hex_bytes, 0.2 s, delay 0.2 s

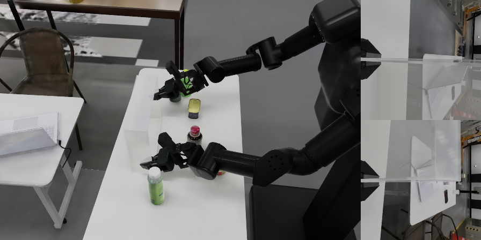R -123 906 1073, -90 44 0, 0 0 100, 4. L -140 989 750, -89 44 10, 10 -1 99, 4. Camera 1050, 0 70 71, 100 0 0

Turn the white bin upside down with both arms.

8057FF7FA800800800FC18057FF803800800800FC7
